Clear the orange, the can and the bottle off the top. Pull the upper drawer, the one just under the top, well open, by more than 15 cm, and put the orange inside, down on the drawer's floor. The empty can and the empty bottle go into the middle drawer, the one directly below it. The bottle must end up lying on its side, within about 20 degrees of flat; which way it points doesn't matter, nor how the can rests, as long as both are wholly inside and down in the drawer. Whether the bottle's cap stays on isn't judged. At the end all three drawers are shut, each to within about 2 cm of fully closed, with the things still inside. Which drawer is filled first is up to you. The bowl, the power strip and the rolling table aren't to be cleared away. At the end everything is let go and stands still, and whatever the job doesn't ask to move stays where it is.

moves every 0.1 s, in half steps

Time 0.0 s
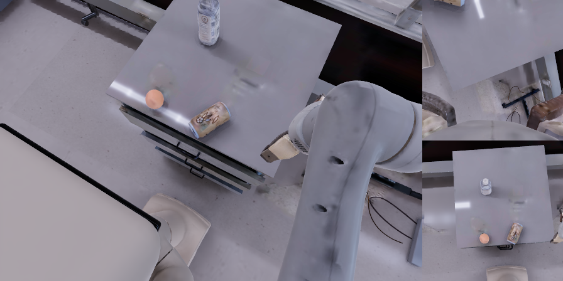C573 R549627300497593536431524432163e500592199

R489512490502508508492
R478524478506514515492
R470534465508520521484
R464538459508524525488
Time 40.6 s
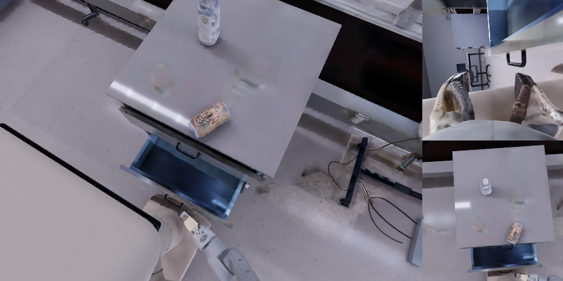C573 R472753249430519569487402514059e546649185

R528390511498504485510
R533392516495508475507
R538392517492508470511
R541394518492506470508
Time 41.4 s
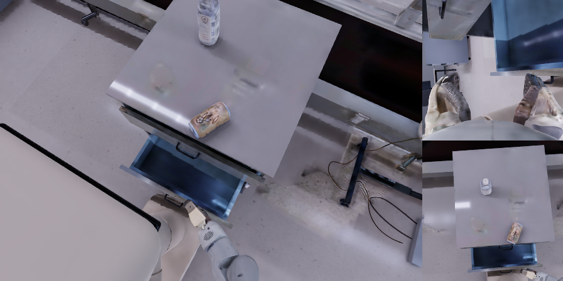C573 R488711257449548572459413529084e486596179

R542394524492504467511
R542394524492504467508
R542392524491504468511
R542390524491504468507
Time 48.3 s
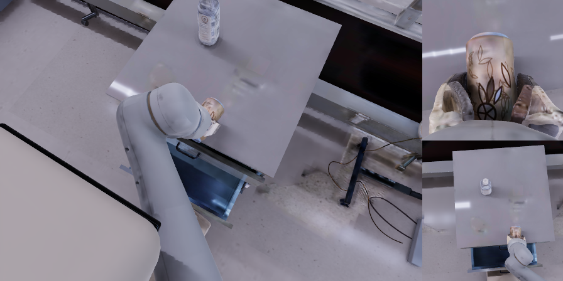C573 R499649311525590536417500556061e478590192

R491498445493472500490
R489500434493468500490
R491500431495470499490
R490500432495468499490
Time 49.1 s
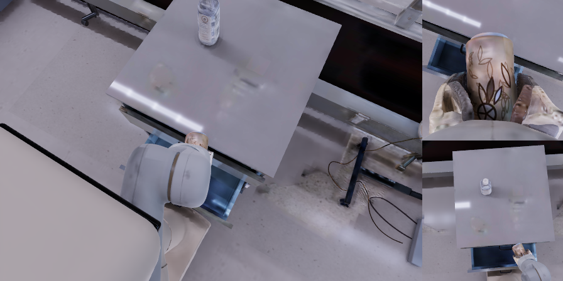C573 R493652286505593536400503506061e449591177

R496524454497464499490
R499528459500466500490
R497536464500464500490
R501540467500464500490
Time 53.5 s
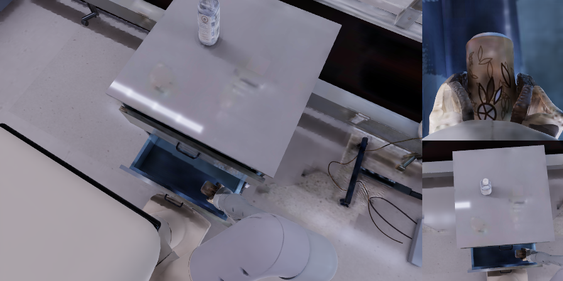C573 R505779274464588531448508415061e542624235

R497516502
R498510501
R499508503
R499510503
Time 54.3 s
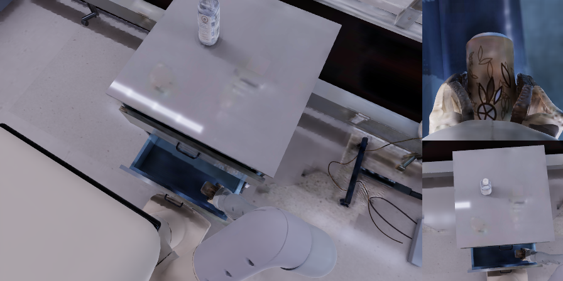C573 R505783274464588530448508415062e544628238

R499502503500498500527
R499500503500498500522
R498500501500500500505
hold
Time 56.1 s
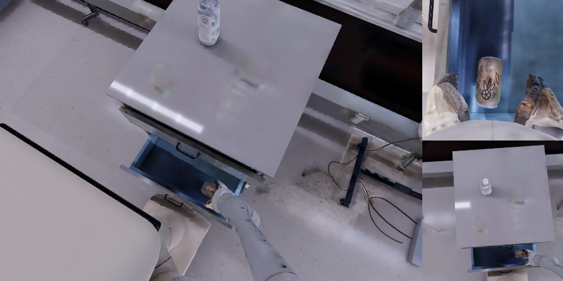C573 R502747271463587532462517409089e516602206

R506378490520474483506
R504378491520476483500
R505378492520476483505
R509376495520476483500
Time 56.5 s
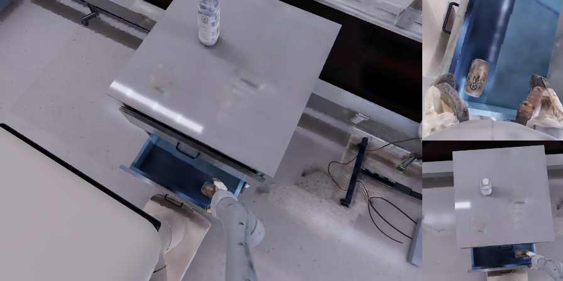C573 R502723269465586537484533407095e491595187

R509376499518474483505
R509378504518474483500
R512378512519474482500
R515378514519476482500
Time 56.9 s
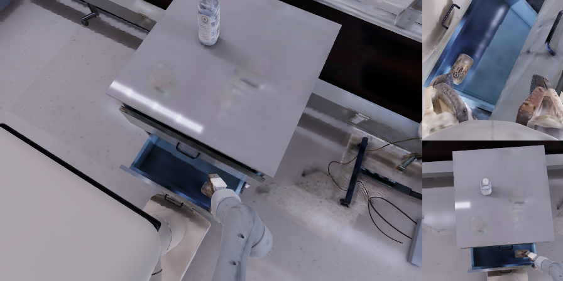C573 R503699270467585540508545411099e471591180

R517380518519476482505
R517380520518476483505
R517380520518476483506
R516380523518474480500
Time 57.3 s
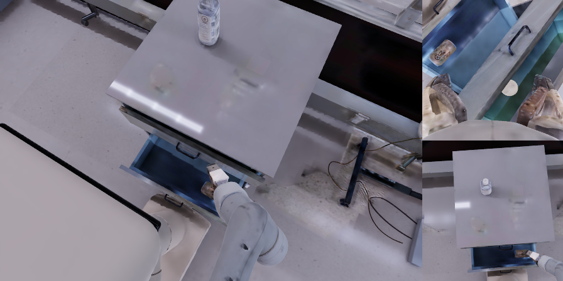C573 R505675274469584545530554421105e461590178

R516380523518474480505
R514380524518474480500
R514388531518474480505
R513392541517472478500
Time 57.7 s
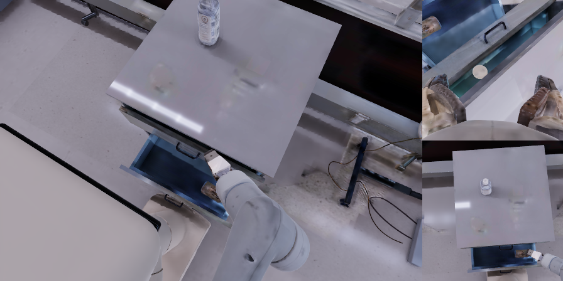C573 R507651280471582550552557436110e460590178

R509408555517472478500
R506420564517472478500
R502442566515474482500
R498456567514478485500
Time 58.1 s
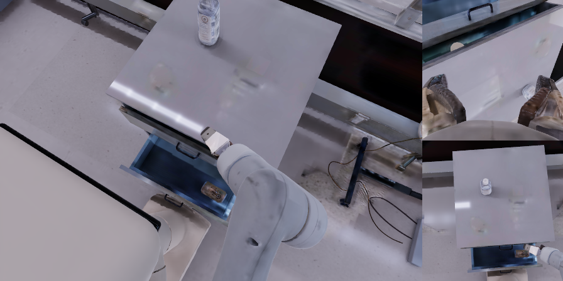C573 R508637293473580554570554454111e468590180

R498478540508486490500
R497484541507488491500
R500482558509484488500
R496482572511482487500
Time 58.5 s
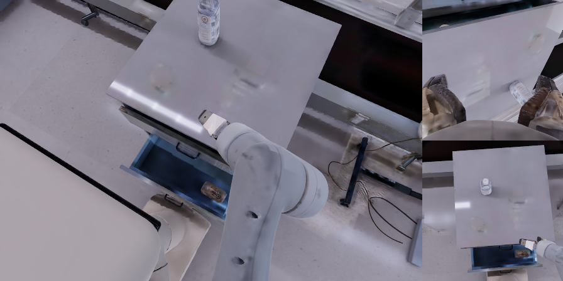C573 R508633303474579556579550465111e476590184

R494488573511482487500
R493492571508482486500
R494494573508484486500
R493494574509484488500
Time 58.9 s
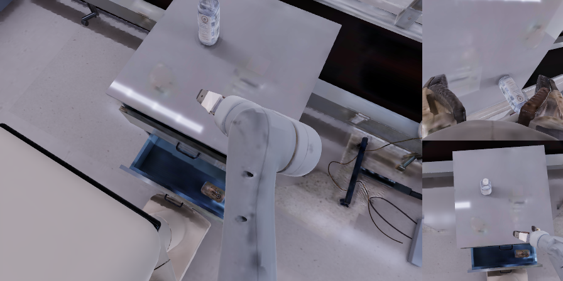C573 R507631318476578558587544477111e487591190

R492494572509484488500
R493494574509484488500
R493494574509482488500
R493494574509482488500
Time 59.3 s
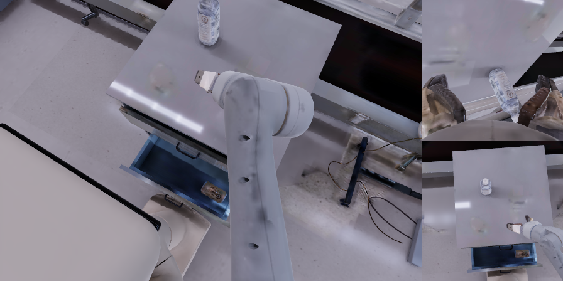C573 R506630332477576560593536490111e497593200

R493494574511484487500
R494494573510484485500
R494494573508484486500
R496496572508484486500
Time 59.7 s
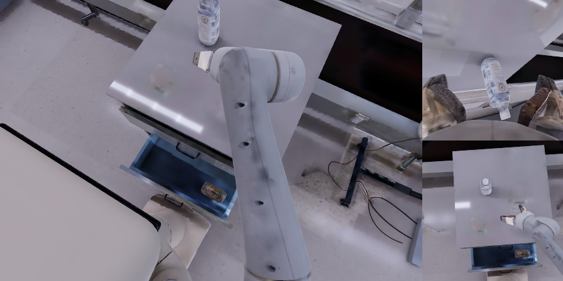C573 R505629347478575563597526503111e505594211

R496496572508486486500
R497496574508486486500
R497494574508484486500
R497496574508486486500
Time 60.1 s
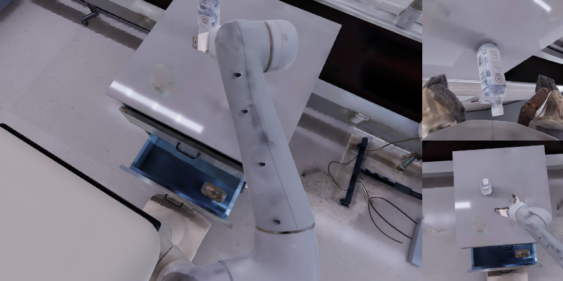C573 R504628362479573565598515514111e511597223

R497498569506488487500
R498498543505492492500
R500498535503492493500
R505496536505492492500
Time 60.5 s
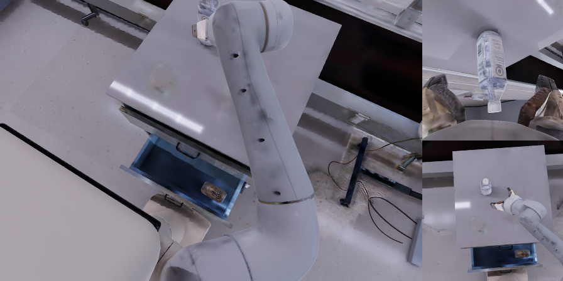C573 R503627371480572566597508521111e514598232

R502500538503494493500
R504500530503496493500
R501500518
R504500514501498497500
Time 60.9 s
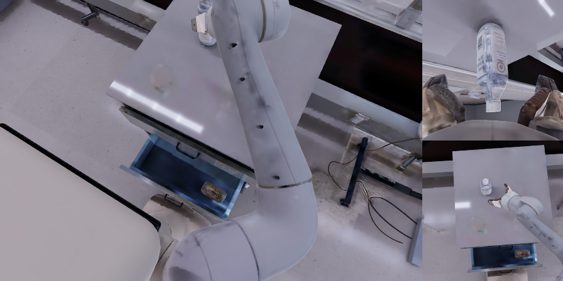C573 R503627377480572567597504525111e516599237

R505498516502498496500
R504500514502498496500
R504498511501498497500
R504498511501498497500
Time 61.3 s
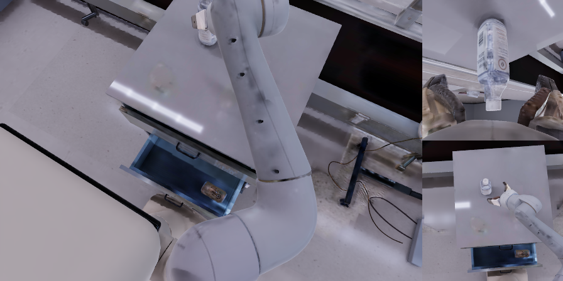C573 R503627379480571567596502526111e516600239

R504500511501498497500
R506500510502498496500
R506500510
R506500506
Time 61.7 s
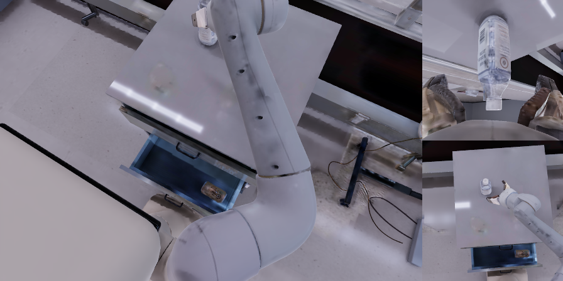C573 R503627381480571568596501528111e516600241

R504500502
R505498501
R505498501
R506500499
R506500499
R504500500
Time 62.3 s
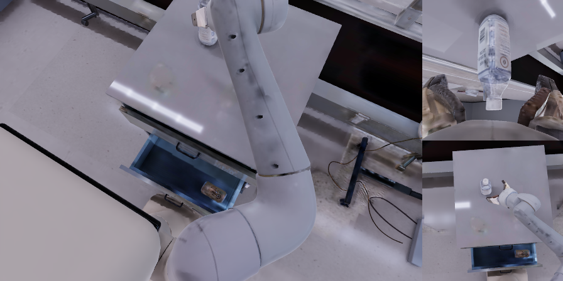C573 R503627381480571568596501528111e516601241

R504500500
hold
hold
R498512513
R494526525
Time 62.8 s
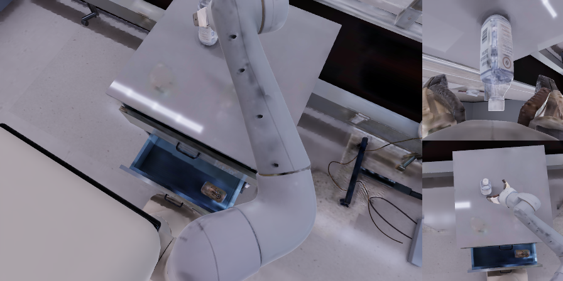C573 R503628383481571568596500527111e517601242

R486540536
R484544540
R482546541
R482546541
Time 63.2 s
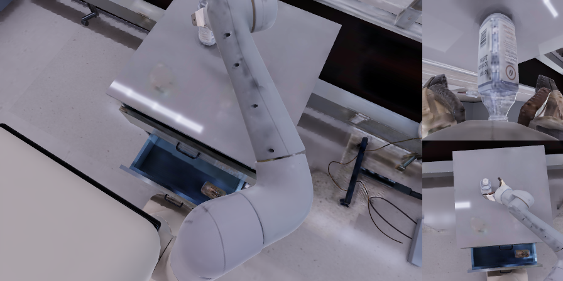C573 R501636390481571568596500527111e518603249

R484542535
R486536531
R488528526
R488526523
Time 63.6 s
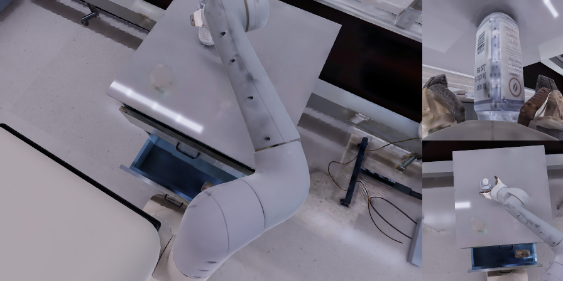C573 R499642396481571568596500527111e519605254

R492516514500498500460
R494508506500498500460
R496500500500500500460
R496500500500500500460
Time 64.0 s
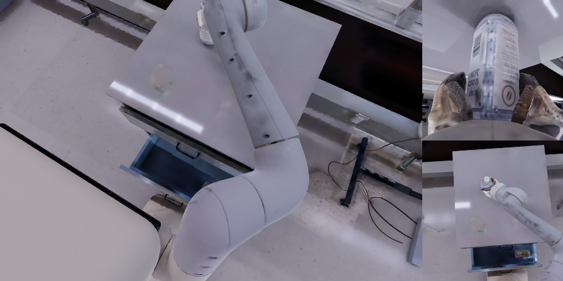C573 R499643397481571568596500528065e519606255

R496500500500500500460
R496500500500500500460
R496500500500500500460
R498500501500500500460
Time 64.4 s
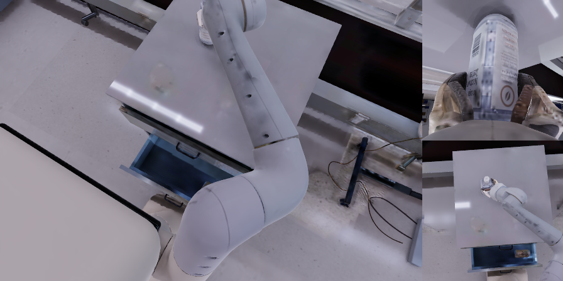C573 R499643397481571568596500528062e519605255

R496474493
R492448486
R491432485
R491434485
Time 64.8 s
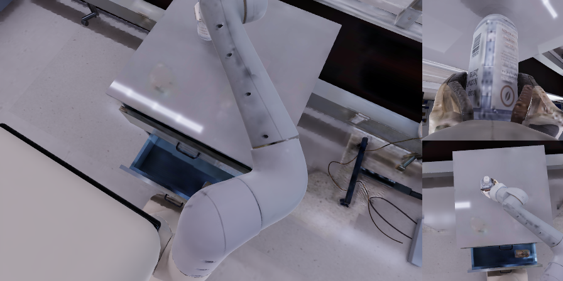C573 R497635395481571567596500528062e517604254

R495458491
R496482498
hold
hold
R497500479495504508490
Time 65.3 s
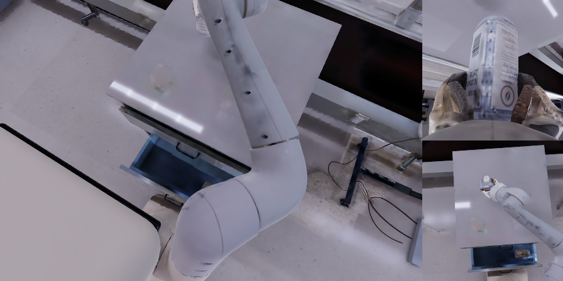C573 R497631393480571567596501527062e516603252

R493500457493510516490
R496498438493514520490
R493498430494516522490
R496498426492516521490
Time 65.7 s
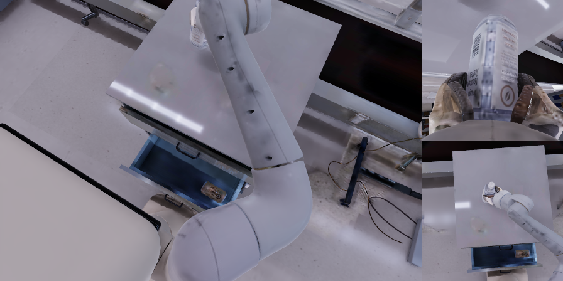C573 R495632382476572566597517517062e516600242

R494498427492516521490
R494498427492518521490
R494498427490518522490
R494498427490516522490
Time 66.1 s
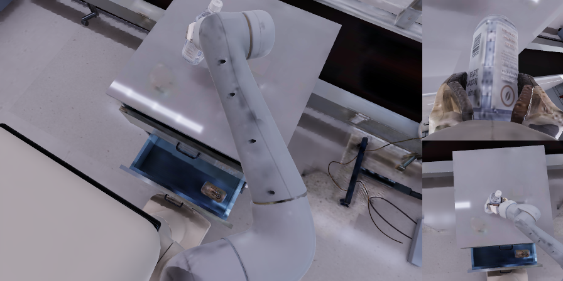C573 R493632367472572563594534503062e512597228

R495500429492516521490
R495500429490518522490
R494500427489518521490
R492498428489516521490
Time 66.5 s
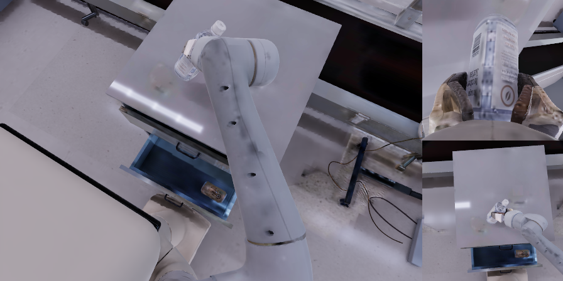C573 R491632353467572561587549489062e507595215

R492498428489516521490
R495500429489518521490
R494502427489518521490
R494500427488518519490
